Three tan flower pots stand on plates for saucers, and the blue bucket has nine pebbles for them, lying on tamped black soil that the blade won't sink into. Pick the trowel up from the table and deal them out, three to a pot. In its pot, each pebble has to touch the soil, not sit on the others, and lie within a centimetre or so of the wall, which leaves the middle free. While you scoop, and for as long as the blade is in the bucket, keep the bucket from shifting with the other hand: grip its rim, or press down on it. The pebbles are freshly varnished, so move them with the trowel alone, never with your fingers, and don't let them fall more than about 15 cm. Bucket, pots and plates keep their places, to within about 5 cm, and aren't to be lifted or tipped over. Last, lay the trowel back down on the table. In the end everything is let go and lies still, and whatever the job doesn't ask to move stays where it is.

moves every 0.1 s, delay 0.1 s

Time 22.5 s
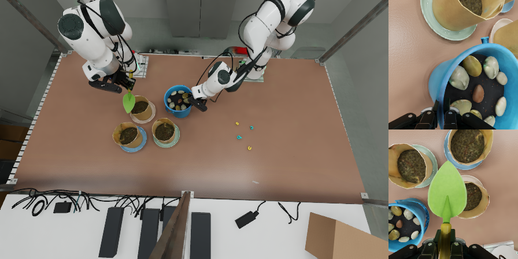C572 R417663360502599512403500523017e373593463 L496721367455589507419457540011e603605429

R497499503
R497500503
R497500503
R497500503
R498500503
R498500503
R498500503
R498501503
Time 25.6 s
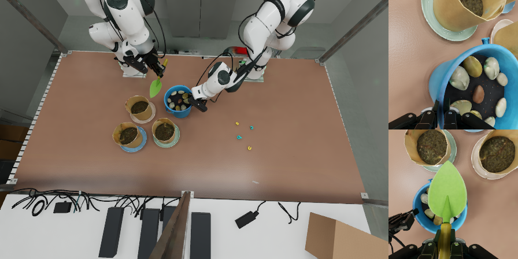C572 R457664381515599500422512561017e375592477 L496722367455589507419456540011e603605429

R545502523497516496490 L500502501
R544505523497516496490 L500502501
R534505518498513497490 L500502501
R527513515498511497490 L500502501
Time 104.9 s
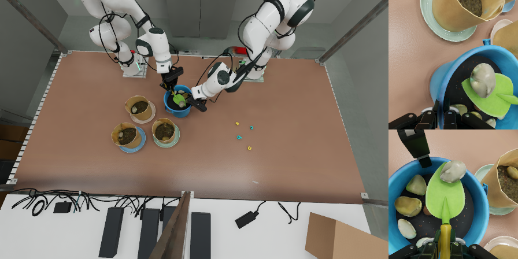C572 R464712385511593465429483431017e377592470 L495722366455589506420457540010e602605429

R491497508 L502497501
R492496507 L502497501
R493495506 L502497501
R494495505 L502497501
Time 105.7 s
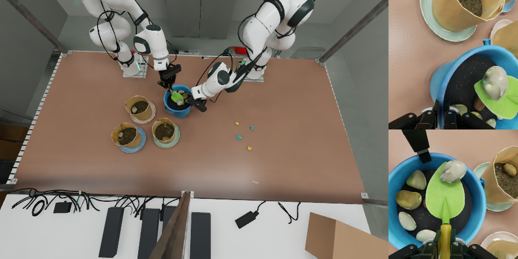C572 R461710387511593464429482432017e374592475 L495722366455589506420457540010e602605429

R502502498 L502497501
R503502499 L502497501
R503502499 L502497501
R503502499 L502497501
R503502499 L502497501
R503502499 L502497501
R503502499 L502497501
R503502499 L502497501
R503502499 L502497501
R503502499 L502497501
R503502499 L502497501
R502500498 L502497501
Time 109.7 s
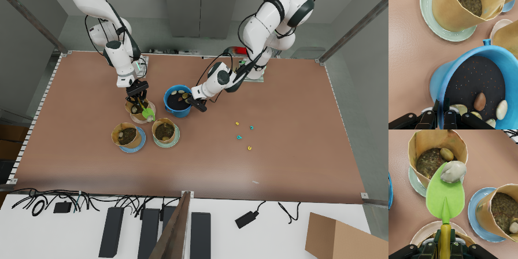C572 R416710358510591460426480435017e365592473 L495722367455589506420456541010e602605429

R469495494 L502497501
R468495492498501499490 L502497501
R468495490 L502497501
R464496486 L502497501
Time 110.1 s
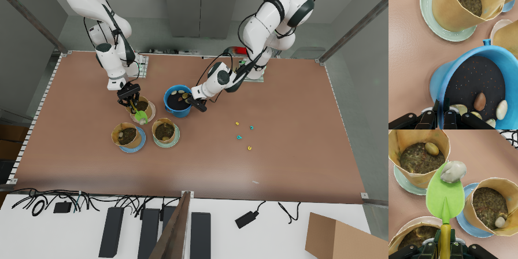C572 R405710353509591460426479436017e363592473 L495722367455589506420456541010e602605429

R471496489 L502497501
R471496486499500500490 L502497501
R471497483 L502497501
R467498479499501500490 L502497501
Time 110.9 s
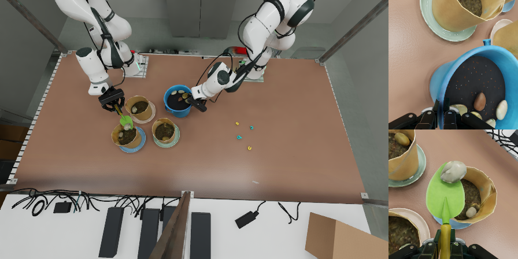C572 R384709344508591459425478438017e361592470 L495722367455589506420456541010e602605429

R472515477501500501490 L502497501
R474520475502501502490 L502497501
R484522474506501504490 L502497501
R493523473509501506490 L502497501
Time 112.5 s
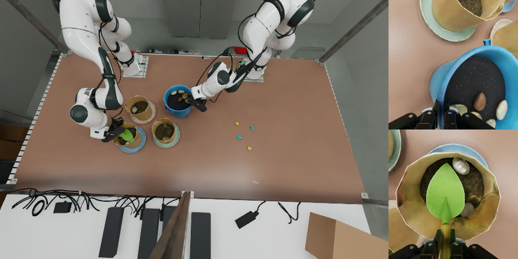C572 R381722326496598520417508444017e381609424 L495722367455589506420456541010e602605429

R504499497515520489490 L502497501
R505498499515520489490 L502497501
R506496501513517491490 L502497501
R508495503512515493490 L502497501
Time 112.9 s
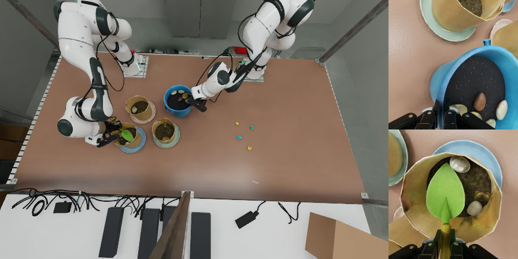C572 R382722326513593533411526462017e379616416 L495722367455589506420457541010e602605429

R508492507508509498490 L502497501
R508489511505505501490 L502497501
R505483515500500504490 L502497501
R500477520496496506490 L502497501
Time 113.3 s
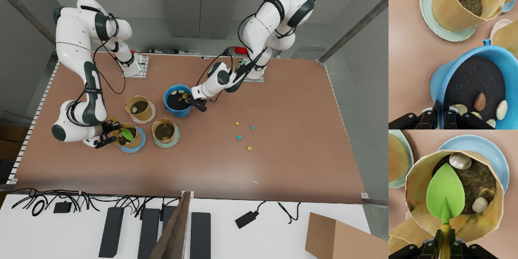C572 R383721327520590538410532470017e377618413 L495722367455589506420457541010e602605429

R491469526491491509490 L502497501
R484463533487487511490 L502497501
R480460540485484510490 L502497501
R479459545484481508490 L502497501
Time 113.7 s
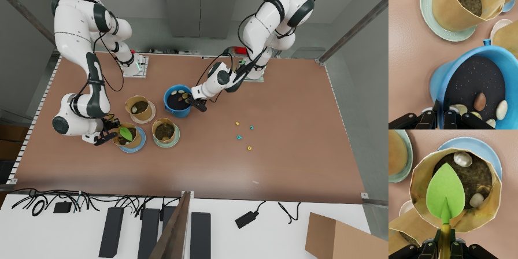C572 R382715328508595532411522459017e378612420 L495722367455589506420457541010e602605429

R479461548485479505490 L502497501
R479464549486478504490 L502497501
R482469546488479502490 L502497501
R484473542489480502490 L502497501
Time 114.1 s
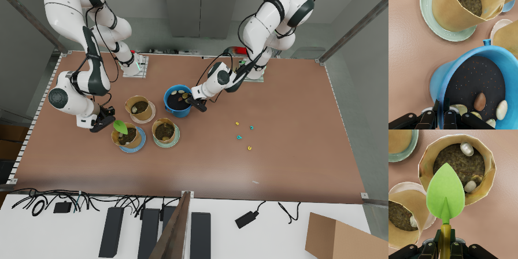C572 R376703336497598518421509439017e374600438 L495722367455589506420457541010e602605429

R488480535491484501490 L502497501
R492486529493487501490 L502497501
R495493522495492501490 L502497501
R497498516497495501490 L502497501
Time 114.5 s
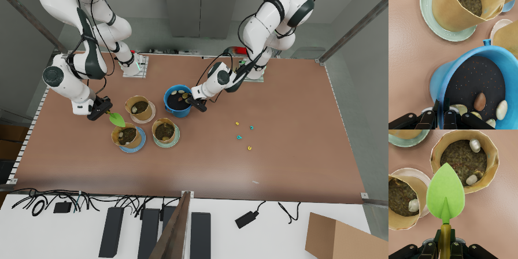C572 R373696343495599509431503428017e368595451 L495722367455589506420457541010e602605429

R498501512498497502490 L502497501
R498501510499498502490 L502497501
R498500509 L502497501
R498500509 L502497501
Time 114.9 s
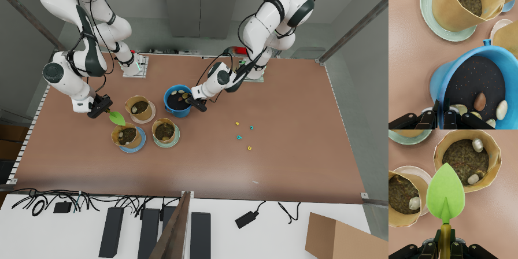C572 R372696345495600508433503426017e367594454 L495722367455589506420457541010e602605429

R499499508 L502497501
R500498508 L502497501
R500498505 L502497501
R500498503 L502497501
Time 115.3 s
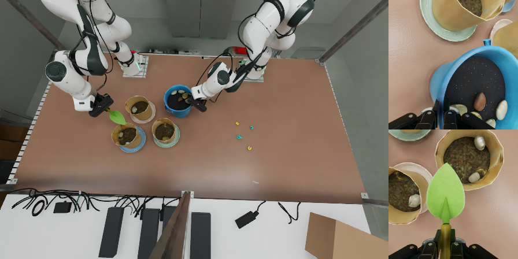C572 R372696346493599508434501424017e366594455 L495722367455589506420457541010e602605429

L502497501
L502497501
R500501498 L502497501
R500501498 L502497501
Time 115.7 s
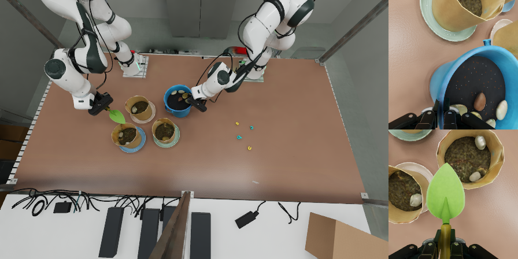C572 R372695347494600507434501425017e366593457 L495722367455589506420457541010e602605429

R500501498 L502497501
R500501498 L502497501
R500501498 L502497501
R500501498 L502497501
R500501498 L502497501
R500501498 L502497501
R500501498 L502497501
R500501498 L502497501
R500501498 L502497501
R500501498 L502497501
R500501498 L502497501
R500500498 L502497501
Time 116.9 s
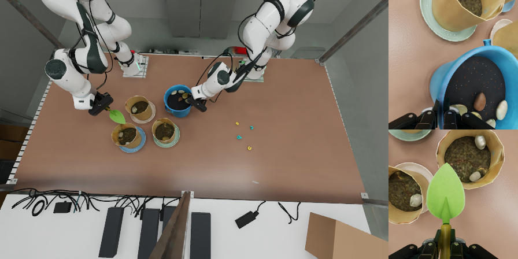C572 R372696347493600507434501425017e366593457 L495722367455589506420457541010e602605429

R500500497 L502497501
R500499498 L502497501
R500499498 L502497501
L502497501
L502497501
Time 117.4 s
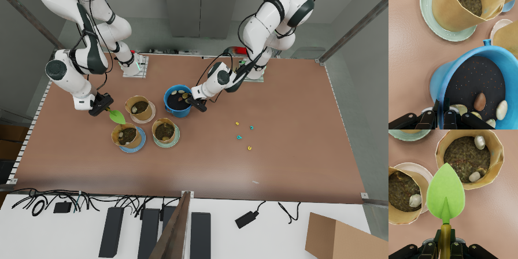C572 R372696347493600507434501425017e366593456 L495722367455589506420457541010e602605429

L502497501
L502497501
L502497501
R501499501500498500490 L502497501
R502499501499496500490 L502497501
R504497502499490500490 L502497501
R507496503498485500490 L502497501
R510495504497478499490 L502497501
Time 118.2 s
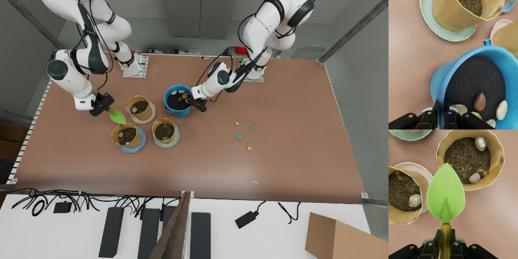C572 R373696346492599507436500423017e366593456 L495722367455589506420457541010e602605429

R513494506496475499490 L502497501
R515495508496473498490 L502497501
R516495511496472498490 L502497501
R518497513496471497490 L502497501
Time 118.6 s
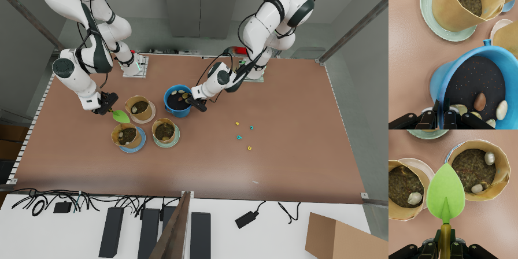C572 R377695344490600503455498411017e367593457 L495722367455589506420457541010e602605429

R518497514495471497490 L502497501
R520498514495471497490 L502497501
R521498513495471497490 L502497501
R523499513496471497490 L502497501
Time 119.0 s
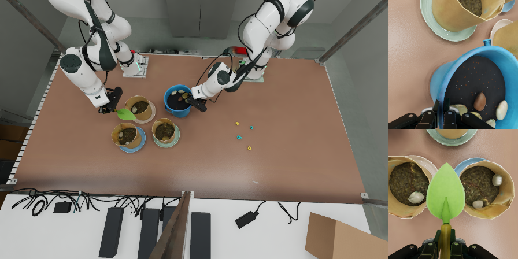C572 R383695344492600497481495402017e366593459 L495722367455589506420457541010e602605429

R524499512496471497490 L502497501
R525499512496471496490 L502497501
R527499512496471496490 L502497501
R529499512497471495490 L502497501
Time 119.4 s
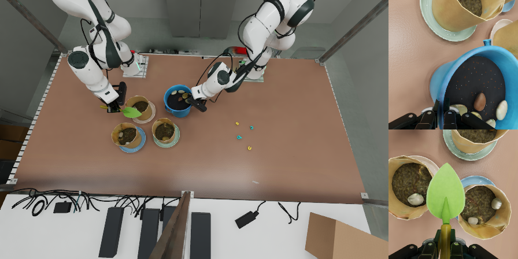C572 R390695344494599492509492401017e366593460 L495722367455589506420457541010e602605429

R532498513497471494490 L502497501
R535498513498471494490 L502497501
R537499513498472493490 L502497501
R539499513498472493490 L502497501
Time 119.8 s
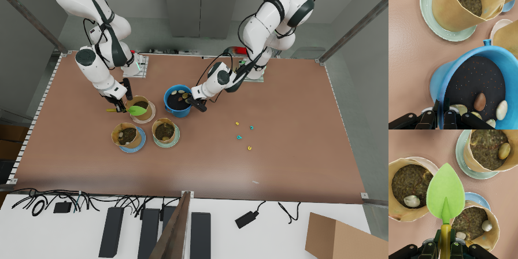C572 R399695343498599488537490408017e367593461 L495722367455589506420457541010e602605429

R540500513498472492490 L502497501
R541502513499472492490 L502497501
R542503513499472493490 L502497501
R543504512499473493490 L502497501
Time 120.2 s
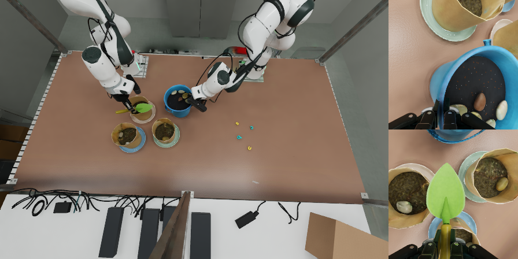C572 R411695345505599487560487421017e367593461 L495722367455589506420457541010e602605429

R545505510499473493490 L502497501
R547506510500473494490 L502497501
R548506509500473494490 L502497501
R549504508500473494490 L502497501
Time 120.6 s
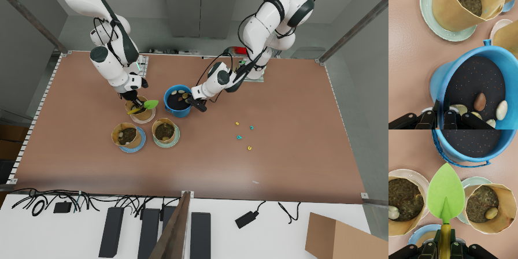C572 R424696348513599489579483441017e369593460 L495722367455589506420457541010e602605429

R551503506500473494490 L502497501
R536502503500481495490 L502497501
R536502504500481495490 L502497501
R539502506501480495490 L502497501
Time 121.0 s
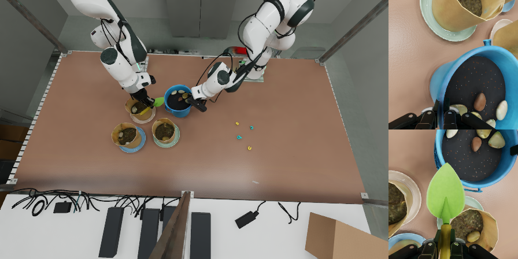C572 R437697350518598493590480462017e373594457 L495722367455589506420457541010e602605429

R532500505501483495490 L502497501
R536503508502482496490 L502497501
R539506510502480496490 L502497501
R534505510502483496490 L502497501
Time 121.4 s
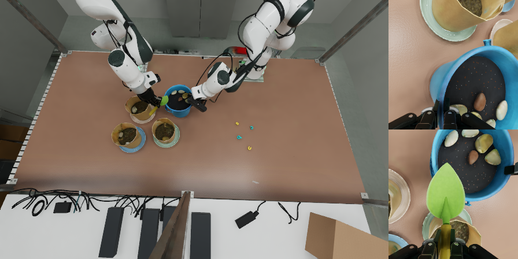C572 R447698352522598496595478478017e377594454 L495722367455589506420457541010e602605429

R536510511502482495490 L502497501
R535512511503482495490 L502497501
R534513511503482496490 L502497501
R531513510503485496490 L502497501
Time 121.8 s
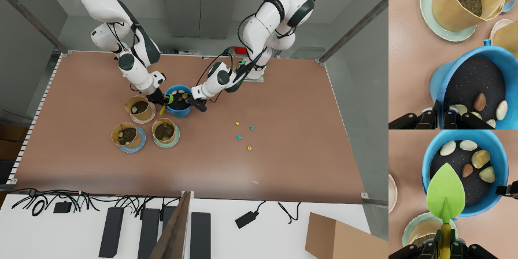C572 R458701355524597501597476496017e381596451 L495722367455589506420457541010e602605429

R527511508502487496490 L502497501
R522509507502490496490 L502497501
R517507505502491497490 L502497501
R514504504502493497490 L502497501
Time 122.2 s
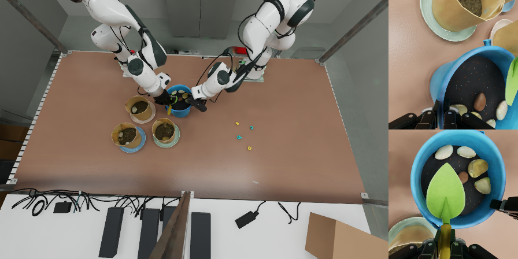C572 R465706357525597505597475507017e386598448 L495722367455589506420457541010e602605429

R512502504502494497490 L502497501
R511501504502495496490 L502497501
R510501505502495496490 L502497501
R510502505502495496490 L502497501
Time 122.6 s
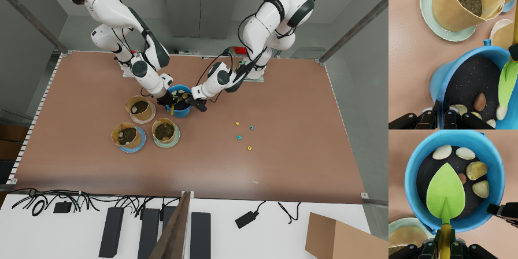C572 R468707358525597507596475512017e388599447 L495722367455589506420457541010e602605429

R509502504502495497490 L502497501
R505500500502497497490 L502497501
R501499497501498498490 L502497501
R499498497 L502497501
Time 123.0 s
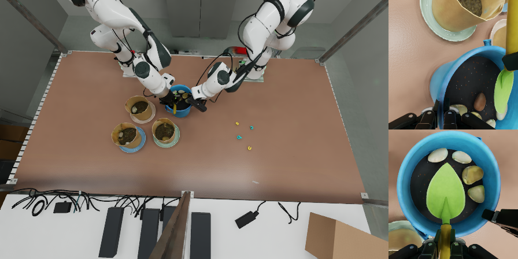C572 R471708360526596509595473515017e388599445 L495722367455589506420457541010e602605429

R499498498 L502497501
R499498499 L502497501
R499498499 L502497501
L502497501
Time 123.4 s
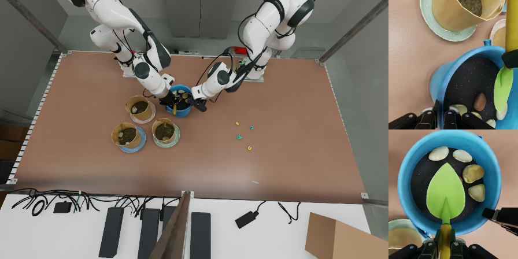C572 R471708359526596509595473516017e388599445 L495722367455589506420457541010e602605429

L502497501
R502499502 L502497501
R502500502 L502497501
L502497501
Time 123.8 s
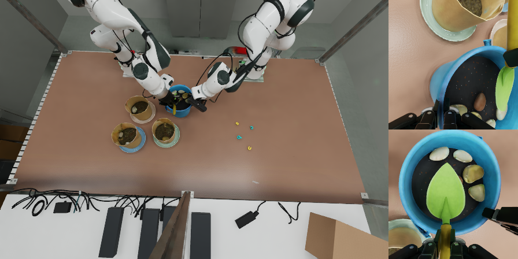C572 R470708359527596509595472516017e388599445 L495722367455589506420457541010e602605429

L502497501
L502497501
L502497501
R501505501500498497490 L502497501
R502510503500496495490 L502497501
R502518504500493492490e464505469 L502497501
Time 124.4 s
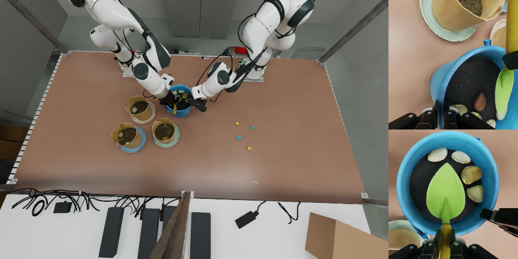C572 R472708360528595511594471516017e387600444 L495722367455589506420457541010e602605429

R500526502498491490490e449511455 L502497501
R498529501497492492490e451513457 L502497501
R499528501496493493490e455514460 L502497501
R501520501496495494490e461512467 L502497501
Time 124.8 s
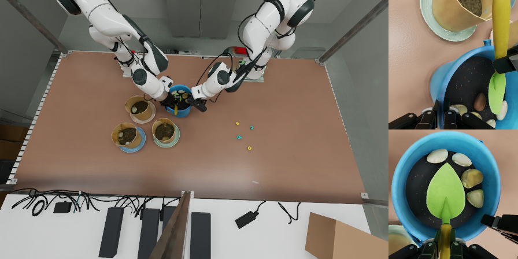C572 R472713361532594514592466519017e380601437 L495722367455589506420457541010e602605429

R502512502497497495490e469510476 L502497501
R500509504499500498490 L502497501
R499510508501501501490 L502497501
R495512513502501503490e486506490 L502497501
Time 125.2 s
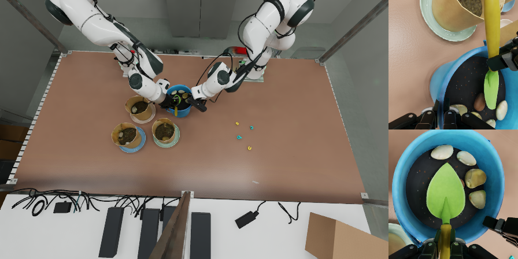C572 R472715360538591515588459523017e370604429 L495722367455589506420457541010e602605429

R493512516503501504490e484506490 L502497501
R492511515504501503490 L502497501
R491510514503501503490 L502497501
R491510513502501503490 L502497501
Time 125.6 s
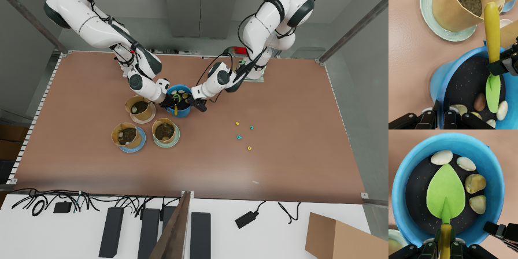C572 R471716363538591518588459522017e367606427 L495722367455589506420457541010e602605429

R491510515500501503490e482504495 L502497501
R491509517499501504490e480504495 L502497501
R491509518500501503490 L502497501
R491511519 L502497501
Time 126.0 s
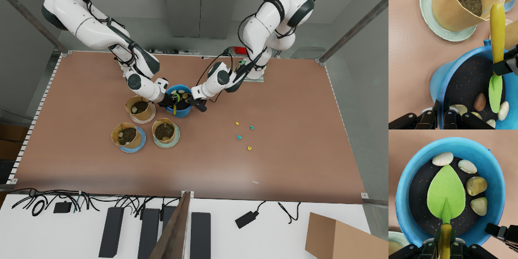C572 R469716364538591518589459522017e363606426 L495722367455589506420457541010e602605429

R493513518 L503497500
R495514516500500504490e491504496 L503497500
R496514516499500504490e493503497 L503497499
R497513515500500504490 L503497499
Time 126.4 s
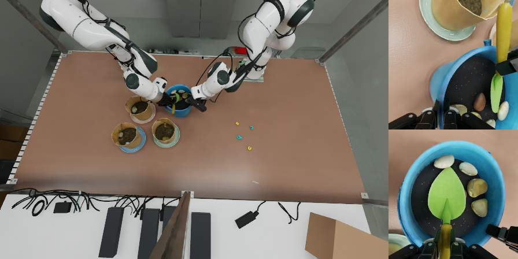C572 R468716365538590519588458521017e360607425 L495722367455589507420456541010e602605429

R498511512 L503497499
R497509509 L503497499
R498509509 L503497499
R498507507 L503497499
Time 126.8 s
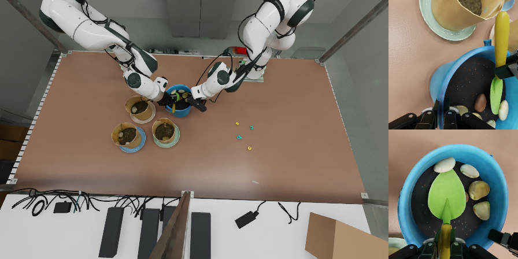C572 R468717367537591519589460521017e359608424 L495722367455589507420456541010e602605429

R499505504 L502497499
R499502501 L502497499
L502497499
L502497499
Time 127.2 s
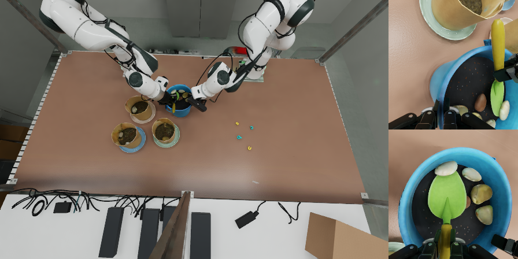C572 R468719369536591519590461521017e359608424 L496722367455589507420457541010e602605429

L501497499
L501497498
R499500498499501502490 L501497498
R499500498499502505490 L501497498
R499500498499504510490 L500497498
R500499498500505514490e521497502 L500497498
R499498498500505518490e528496503 L500497498
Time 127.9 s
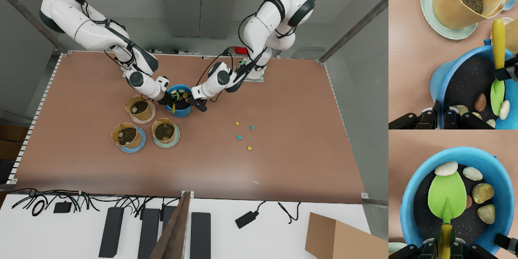C572 R467719368533593518591464518017e359608424 L496722367456589507419457540010e603605429

R499496497500505520490 L499497498
R498495497500505520490 L499497497
R497493497499506520490 L498497497
R497492496498506520490 L498498497
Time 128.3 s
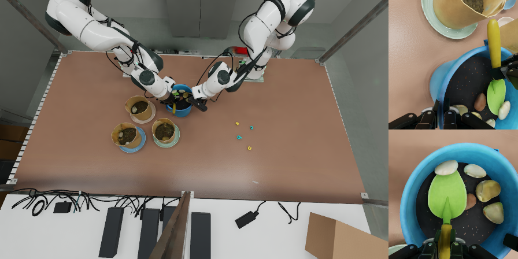C572 R468720368519596518597478513017e365609422 L497722368456589507419457540010e603605429

R496491496498506521490 L498497497
R496491496500505518490 L497497497
R496490495502504515490 L497497497
R496490495506502510490 L497497497
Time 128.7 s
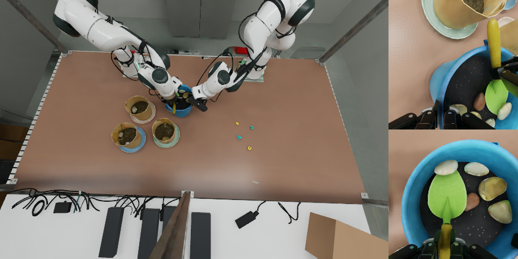C572 R467720368504598517600495507017e373610421 L497722367456589507419457540010e603605429

R498490494510501506490 L497498497
R500491495513500503490 L497498497
R503493496515499500490 L497498497
R505494499517499498490 L497498499
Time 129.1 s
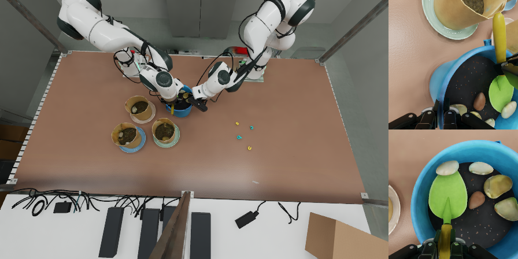C572 R465719367497597522600502505017e375612419 L497722367456589507419457540010e603605429

R507493501518498497490 L497498500
R510486500517498496490 L497499501
R512480497516497496490 L498499501
R514475495513498496490 L498499501
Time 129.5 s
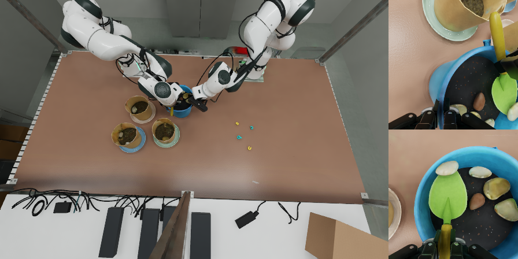C572 R464718365497594534600501505017e375618413 L497721366455589506419457540010e603605429

R517471494510498496490 L498499501
R517475497507498496490 L498499501
R515480500506498497490 L498499501
R512485503505498497490 L498499501
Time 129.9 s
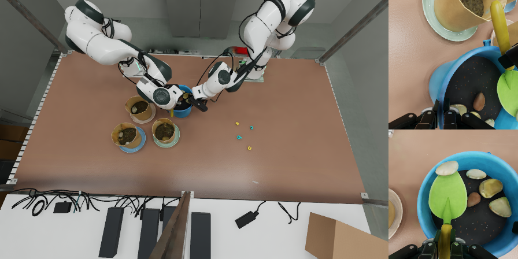C572 R465714363498592539600499505017e376622410 L497721366455589506419457540010e603605429

R511488505505498497490 L498499501
R510489505505498497490 L498499502
R509489505505498497490 L498499502
R508491503503499498490 L498500502
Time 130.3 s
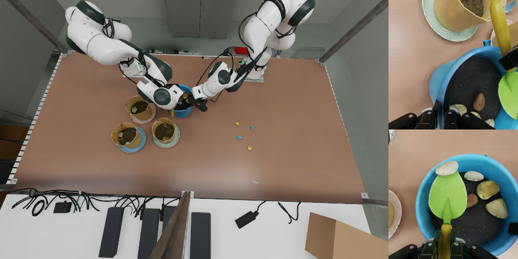C572 R466713363499591541600498506017e377622409 L496721366455589506419457540010e603605429

R506494501 L498500501
R503497501
hold
hold
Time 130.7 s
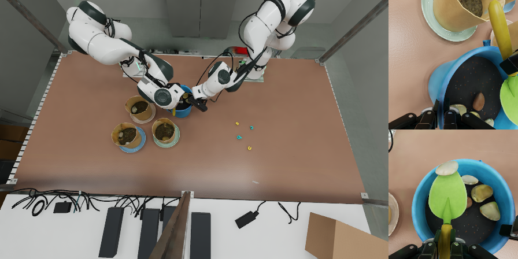C572 R468711364500590543600497507017e379622409 L496721367455589506419457540010e603605429

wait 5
R493500498 L500502501
R487500496500502500490 L500502501
R473500493500505500490 L500503501
R461499491500507500490 L500504501
R460500493499506500490 L500504500
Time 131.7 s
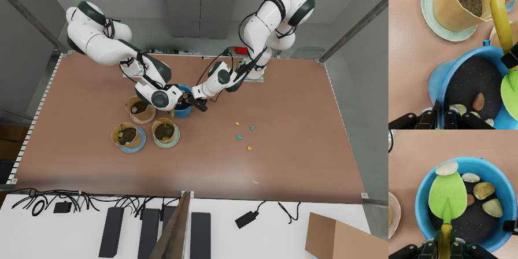C572 R465711362502590544600496504017e377622409 L496721367455589506419457540010e603605429

R455499495498506500490 L500504500
R453498497497507501490 L500504501
R450498497496507502490 L500504500
R458498500496506502490 L500504500
